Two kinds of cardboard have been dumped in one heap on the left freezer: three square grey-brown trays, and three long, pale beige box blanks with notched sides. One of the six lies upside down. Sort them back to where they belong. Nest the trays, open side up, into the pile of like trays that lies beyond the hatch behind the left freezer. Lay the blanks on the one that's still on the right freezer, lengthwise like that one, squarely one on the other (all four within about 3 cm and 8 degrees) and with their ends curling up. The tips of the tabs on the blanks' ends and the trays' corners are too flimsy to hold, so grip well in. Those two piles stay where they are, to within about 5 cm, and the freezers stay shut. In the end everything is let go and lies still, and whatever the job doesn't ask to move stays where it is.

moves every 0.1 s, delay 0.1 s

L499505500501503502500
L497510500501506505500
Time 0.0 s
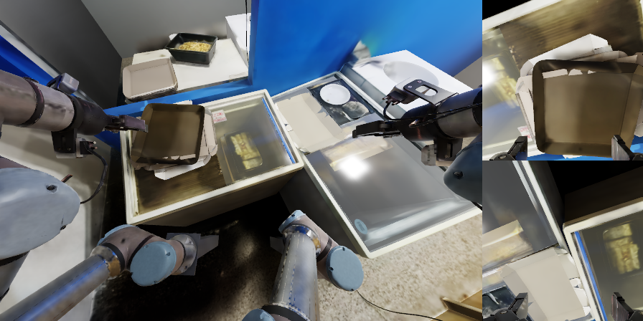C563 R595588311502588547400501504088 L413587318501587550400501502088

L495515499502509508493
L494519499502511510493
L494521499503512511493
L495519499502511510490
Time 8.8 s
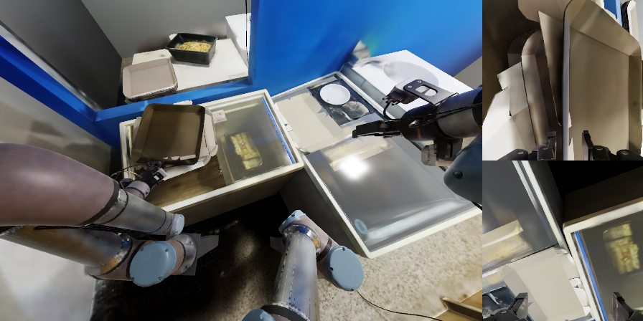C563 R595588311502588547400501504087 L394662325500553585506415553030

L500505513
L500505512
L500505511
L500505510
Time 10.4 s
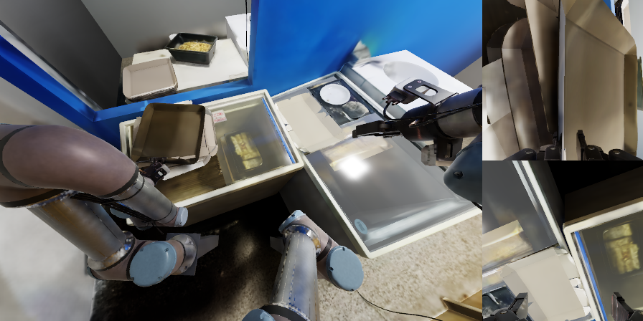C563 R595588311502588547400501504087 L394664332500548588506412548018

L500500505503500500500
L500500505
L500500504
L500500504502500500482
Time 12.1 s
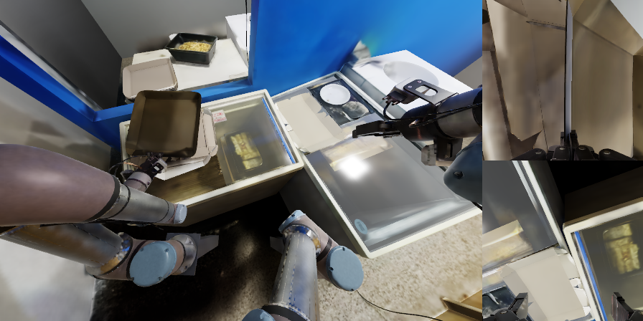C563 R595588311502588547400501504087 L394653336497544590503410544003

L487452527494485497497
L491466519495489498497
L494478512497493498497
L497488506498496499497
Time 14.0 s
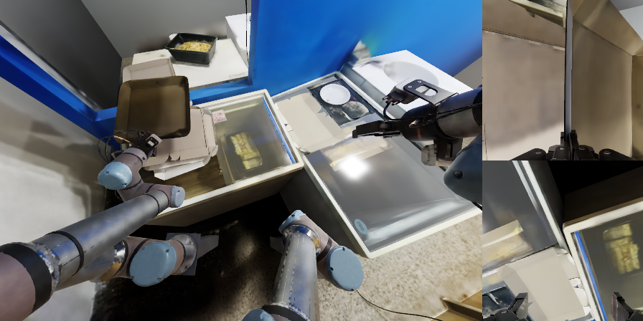C563 R595588311502588547400501504087 L390637353485550586493413549003

L489489584496496499497
L486489594496496499497
L482489602496496499497
L478490608495496499497
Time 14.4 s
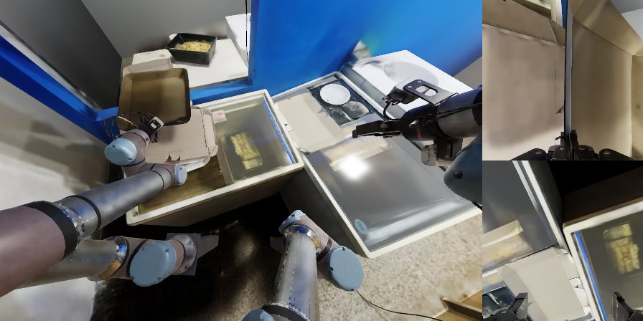C563 R595588311502588547400501504087 L388635373483552584491415551003

L473491613495495499497
L468493615495495498497
L464495616495495498497
L459498614495495498497
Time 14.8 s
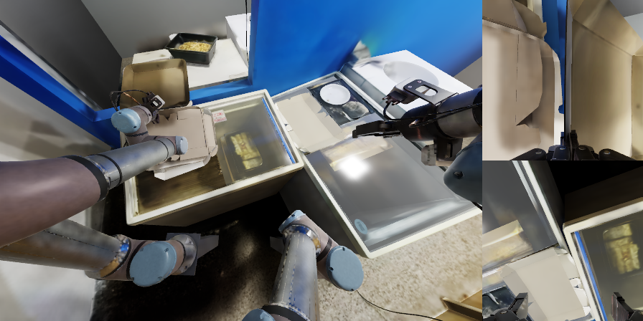C563 R595588311502588547400501504087 L383632397481555581489417554003

L455501611495495498497
L452504606495495498497
L449506600495494498497
L447509593495494498497
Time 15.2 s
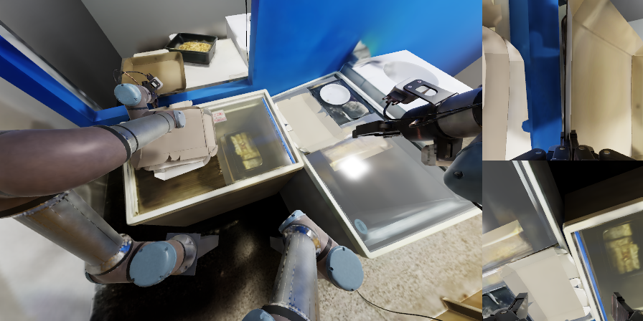C563 R595588311502588547400501504087 L371632428478559578485419557003

L445511585495494498497
L445513577495495498497
L445515568495495498497
L447516559495495498497
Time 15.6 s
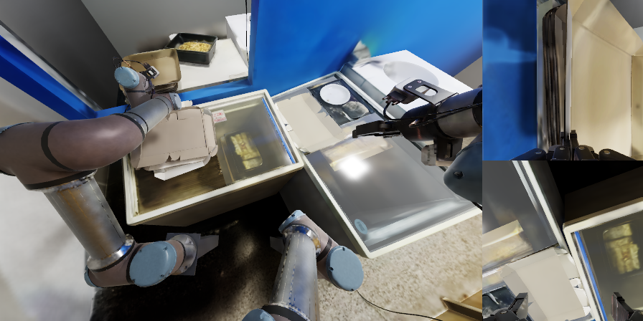C563 R595588311502588547400501504087 L361634446475562575481422559003

L450517550496496498497
L453517542496496498497
L457516534496496498497
L462515527497497498497
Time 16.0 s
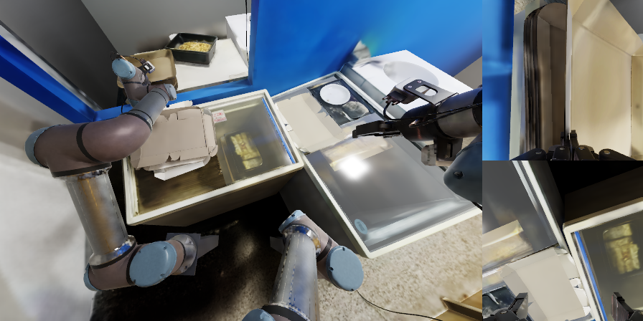C563 R595588311502588547400501504087 L347638460474565571477424561003

L468514521497497498497
L474512515498498499497
L481509510
L488507506
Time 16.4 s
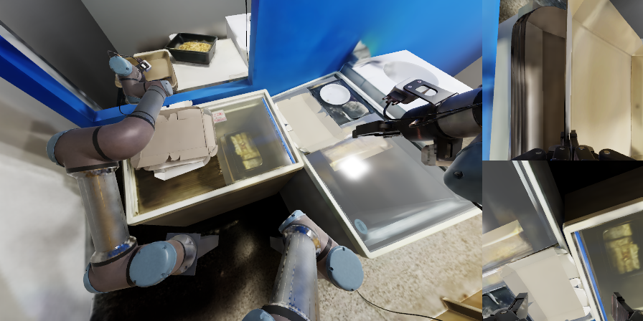C563 R595588311502588547400501504087 L340641465473567569475426562003

L493505503
L496503502
L498502501
L499502500
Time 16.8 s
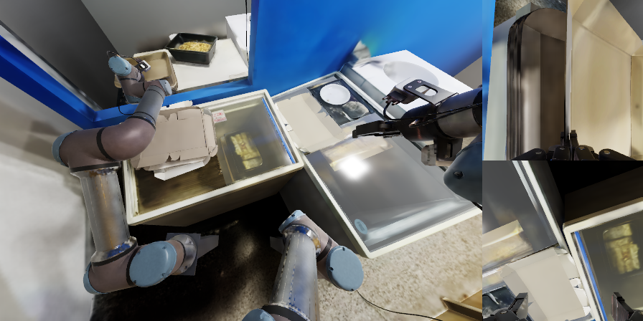C563 R595588311502588547400501504087 L339641466473567569475426562003

hold
hold
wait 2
L500504500
L500507501
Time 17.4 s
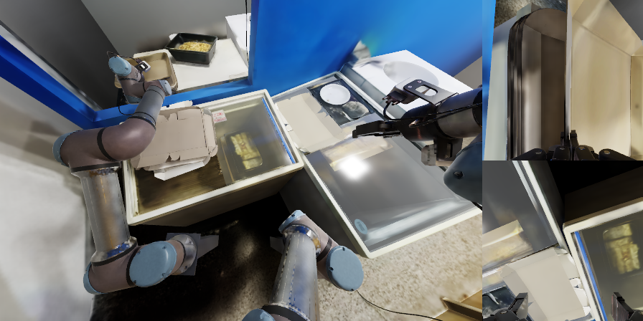C563 R595588311502588547400501504087 L338642466473567569475426563003

L499510502501500499497
L499513502
L499514502
L499513502
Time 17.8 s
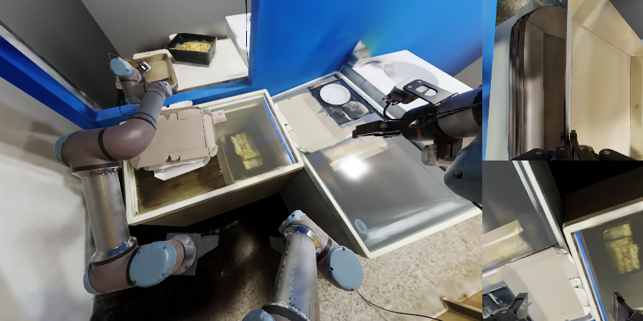C563 R595588311502588547400501504087 L338644467473567569475426562003

L499512502
L499511501
L499509501
L499508501
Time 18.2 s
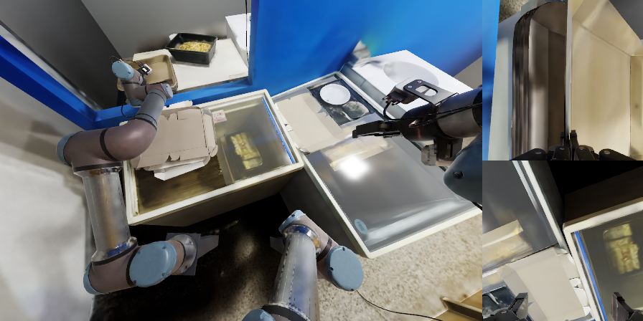C563 R595588311502588547400501504087 L338647467473567569474426562003

L500507501
L500507500
L500506500
L500506500
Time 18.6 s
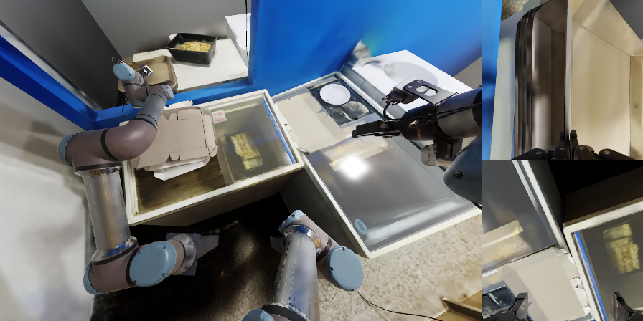C563 R595588311502588547400501504087 L338649467473567569474426562003

L500506500
L500505500
L500505500
L500505500
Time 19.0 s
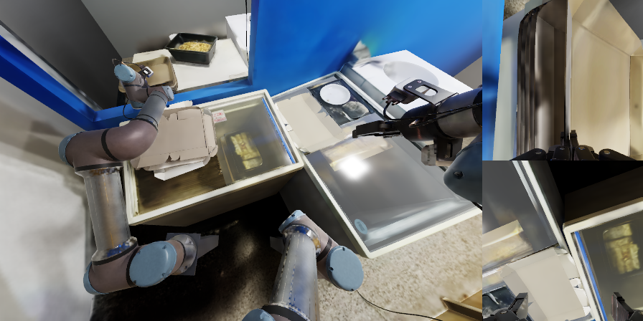C563 R595588311502588547400501504087 L338650467473567569474426562003

L500505501
L500505501
L500505500
L500504500
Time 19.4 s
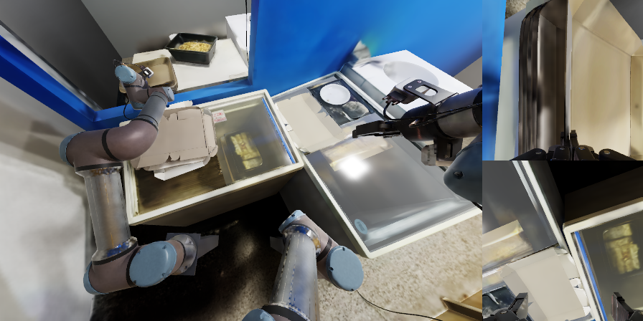C563 R595588311502588547400501504087 L338651467473567569474426562003

L500504500
L500505500
L500505500
L500504500
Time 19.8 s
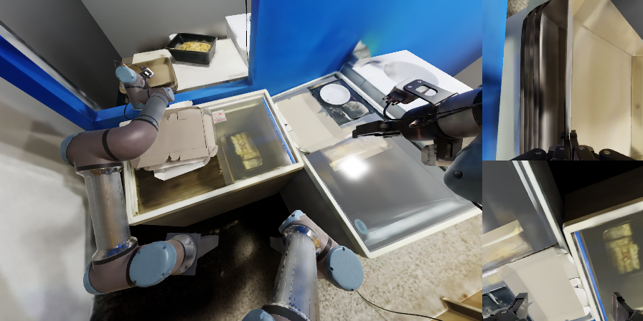C563 R595588311502588547400501504087 L338652467473567569474426562003

L500503500
hold
hold
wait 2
L500500501501499500514
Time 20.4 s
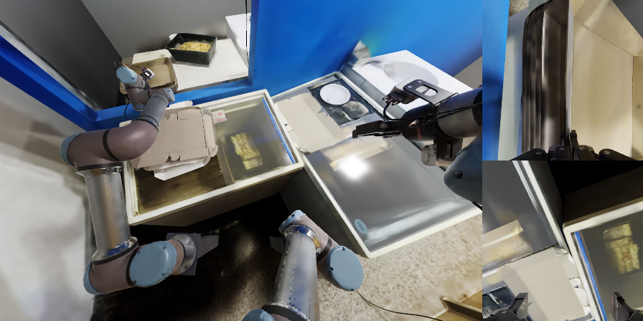C563 R595588311502588547400501504087 L338653467473567569474426562003

L499499501502499500513
L500499500502499500513
L500498500501499500513
L503494493
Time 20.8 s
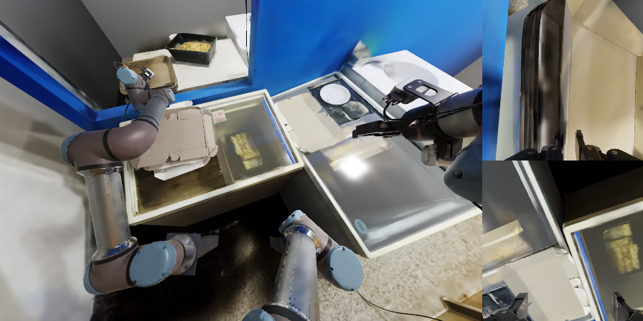C563 R595588311502588547400501504087 L338653467473566570474425561016

L505488488
L508481481
L510475477
L511468473
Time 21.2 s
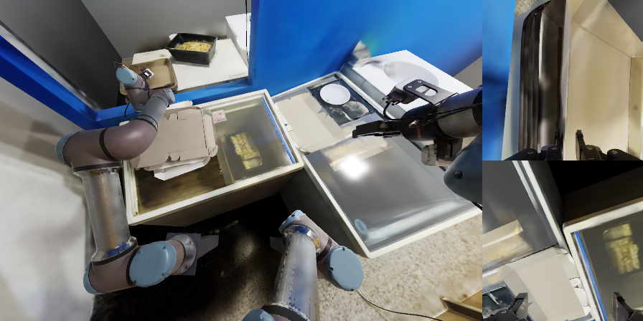C563 R595588311502588547400501504087 L339651465472566569473425561016

L512462471
L514452466500500500508
L515444461500500500508
L516438458500500500512
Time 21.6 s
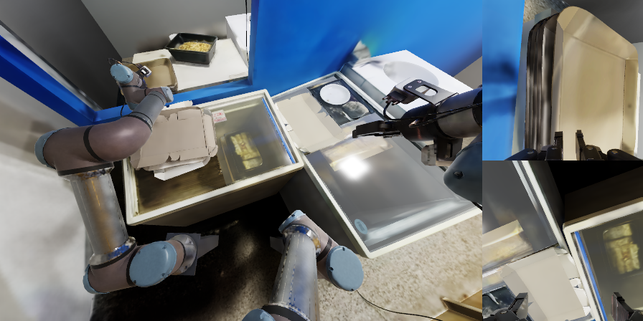C563 R595588311502588547400501504087 L341643458472567569473425561016

L516435456501500500512
L514442461500501500506
L512450466500501500506
L509465476
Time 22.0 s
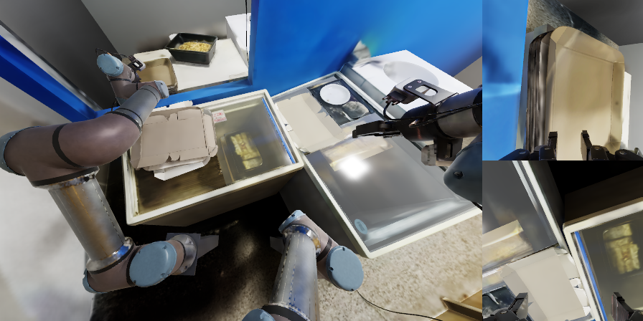C563 R595588311502588547400501504087 L344629448472566570473425561028

L506477485
L504486492
L503492496
L502494498
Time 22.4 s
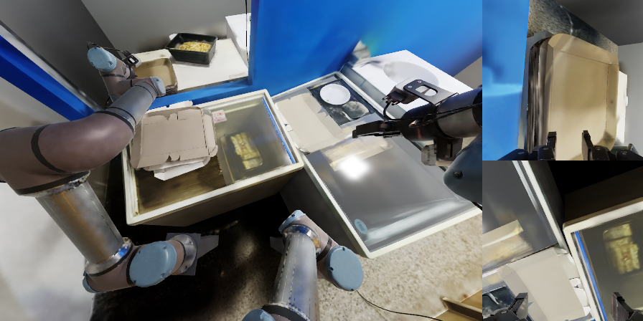C563 R595588311502588547400501504087 L346623444473566570473425561030

L502496499
L501497499
L501498500
hold
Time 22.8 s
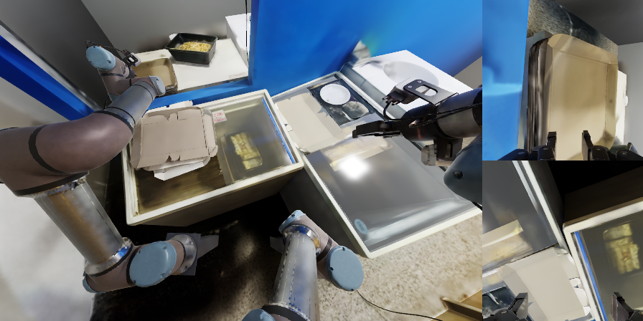C563 R595588311502588547400501504087 L346622443473567570473425561030

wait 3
L501501499
L503503495
L508507489501502500500
L513512480501504499500
L519516471501506499500
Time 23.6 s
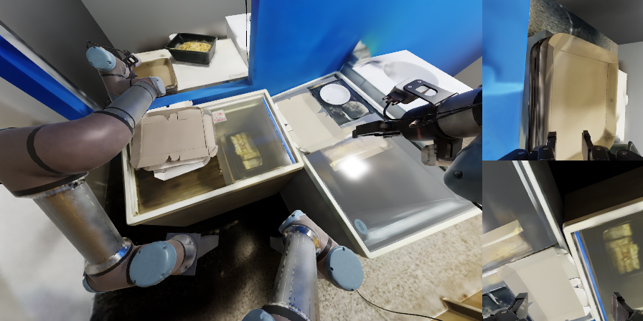C563 R595588311502588547400501504087 L347623442473566570474425561030

L525521460501507498500
L530525450501509497500
L536529439501510497500
L541533427501512497500
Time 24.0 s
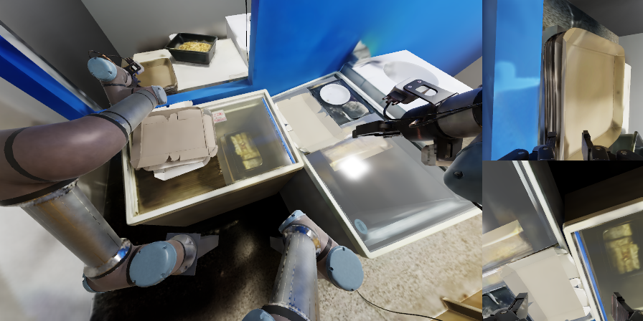C563 R595588311502588547400501504087 L353628432479566572477425562030

L545536416501513497500
L549538405501514497500
L552538395501514496500
L554539386501515496500
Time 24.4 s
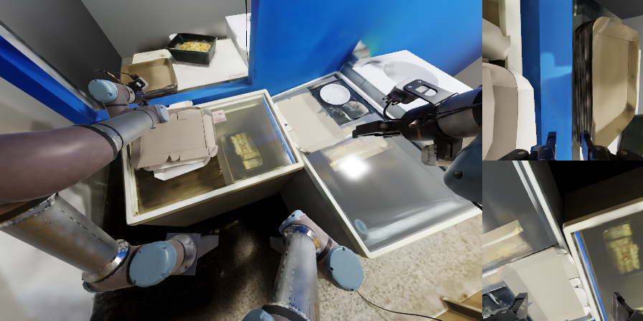C563 R595588311502588547400501504087 L363635415488566574481425564030

L542529410501511497500
L543529405502511497500
L544529399502511497500
L548530387502513497500
